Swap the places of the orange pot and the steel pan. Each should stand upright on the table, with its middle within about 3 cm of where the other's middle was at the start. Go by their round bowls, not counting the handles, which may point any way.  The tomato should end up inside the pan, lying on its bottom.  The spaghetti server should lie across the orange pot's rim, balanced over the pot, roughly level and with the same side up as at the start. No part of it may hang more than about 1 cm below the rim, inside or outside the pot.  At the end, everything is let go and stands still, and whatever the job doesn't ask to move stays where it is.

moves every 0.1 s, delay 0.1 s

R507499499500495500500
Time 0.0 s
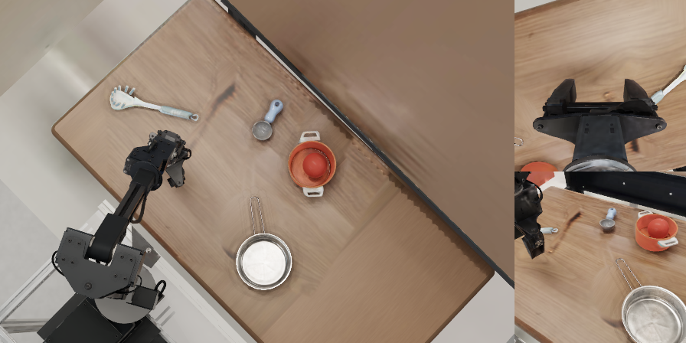C580 R459829311493599507451490586056

R514498499499490499500
R521498499498487499500
R525497499498484499500
R528496499499484498465
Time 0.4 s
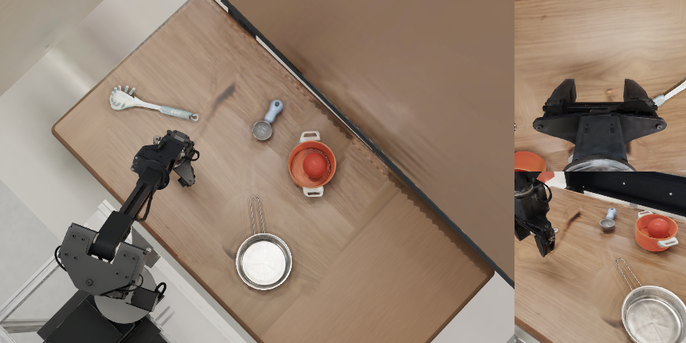C580 R465829310492600505433491573056

R528497498498485498465
R528497498498484498479
R528497498498484498500
R528496498499484498500
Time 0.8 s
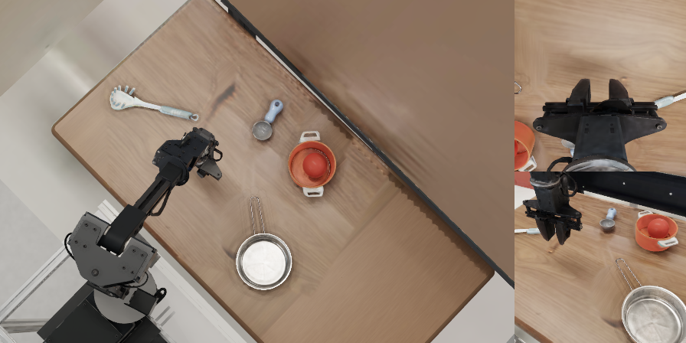C580 R475828310494600502416494554023

R528497498499484498500
R528497497499484498500
R528497497499484498500
R528496497499484497500
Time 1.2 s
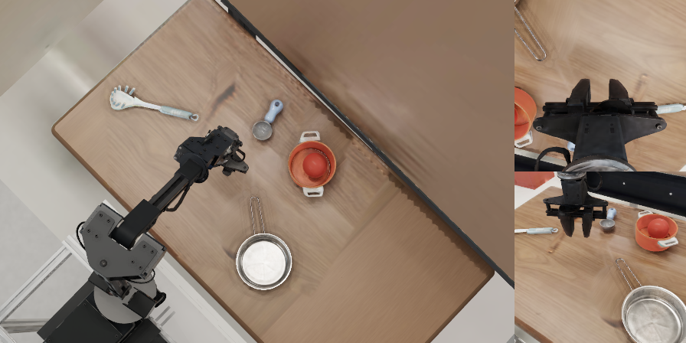C580 R485827309497600501404496529023

R528497497499484497500
R528497497499484498500
R528497497499484498500
R528496496499484497500
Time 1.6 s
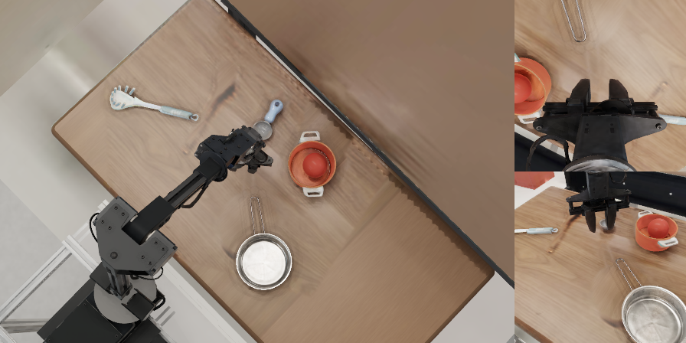C580 R495827309500600501400500503023

R527496496500484498500
R528497496500483498500
R529498496500484498500
R519499496500491499500
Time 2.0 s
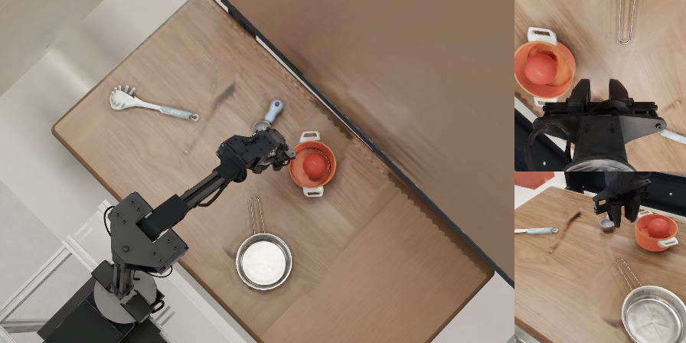C580 R506826308504600503403504475023

R516501496500492499500
R517502498500489499500
R515502498500493499500
R511505497500495499500
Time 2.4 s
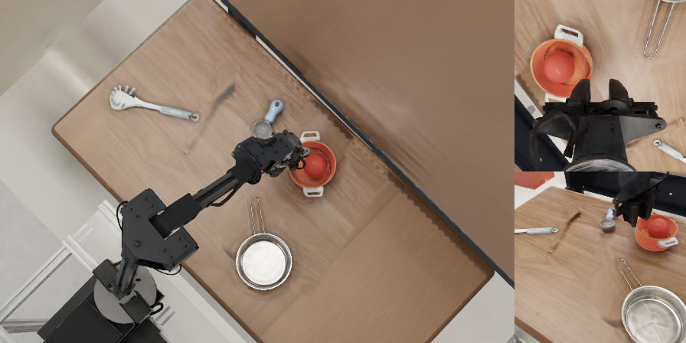C580 R511827308504600503407505464023

R508506498500494499500
R507507499500496499500
R506506499500496499500
R505503499
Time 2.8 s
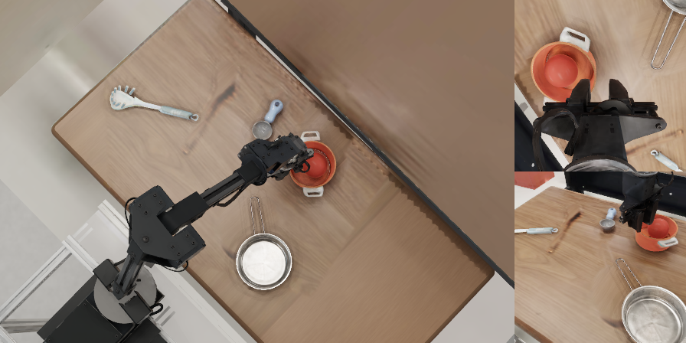C580 R512830307504600503410505456023

R505503498
R504505499
R503506499
R503504498
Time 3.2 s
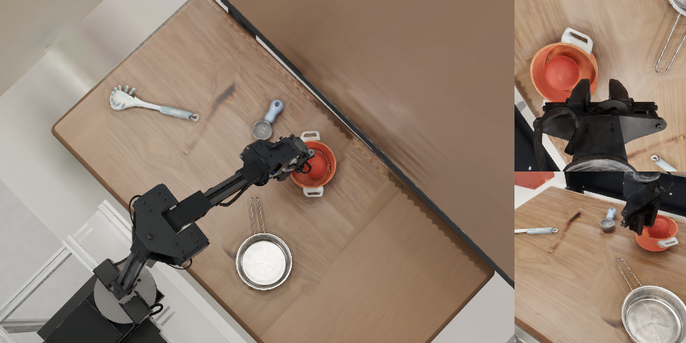C580 R513832307504600503410505456023

R502502498
R503499498
R503499498
R502500498
R502500498
R502499499
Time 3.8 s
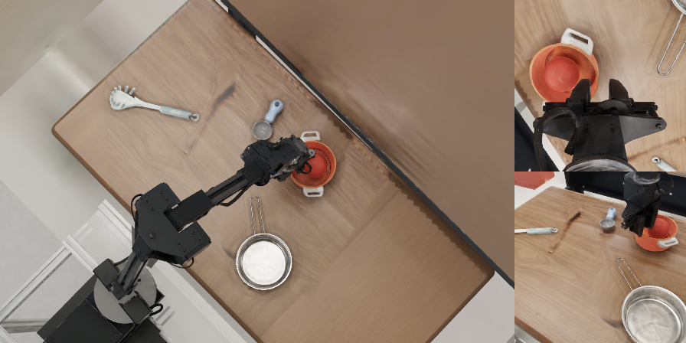C580 R513833307504600503410505456023

hold
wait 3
R501504499
R501508498
R501506499
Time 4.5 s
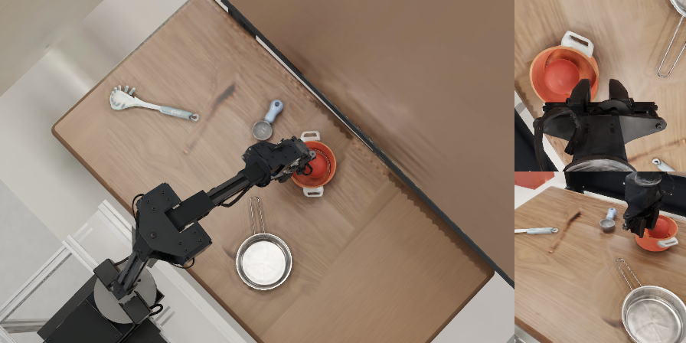C580 R514834307505600503410506456023

R500506499
R500507500
R499509499
R499508499
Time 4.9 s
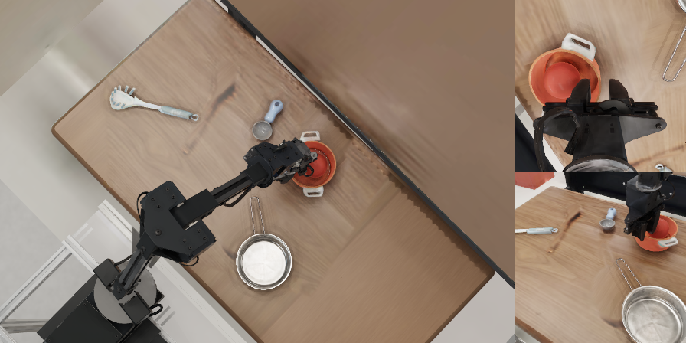C580 R514836307505600504410506456023

R499507499
R499507499
R499505499500500500478
R498503499500500500478
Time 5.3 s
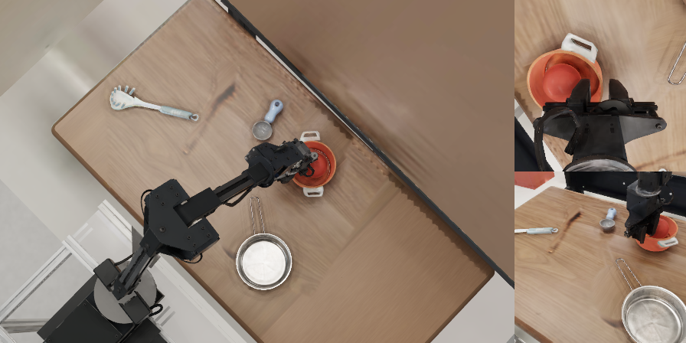C580 R515838307506600504410507456010

R498502499500500500491
R498502499
R497502499
R497502498
